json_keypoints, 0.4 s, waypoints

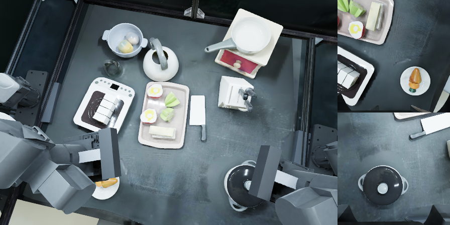R -104 -286 175, 5 27 -96, 99 -14 1, 39. L -146 183 168, 11 -22 -97, -94 -34 -3, 52. Camera -114 -29 712, 23 6 -97, 20 -98 -1
{"right": {"points": [-110.0, -318.1, 290.6, -133.1, -281.9, 174.7, -74.7, -290.4, 175.5]}, "left": {"points": [-159.3, 209.2, 284.0, -179.5, 170.6, 166.5, -111.7, 195.3, 168.9]}}

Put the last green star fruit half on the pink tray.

{"right": {"points": [-109.8, -318.3, 290.7, -134.2, -282.3, 174.9, -75.1, -290.4, 175.3]}, "left": {"points": [-159.5, 216.3, 298.2, -181.7, 174.4, 182.1, -113.6, 198.9, 182.8]}}
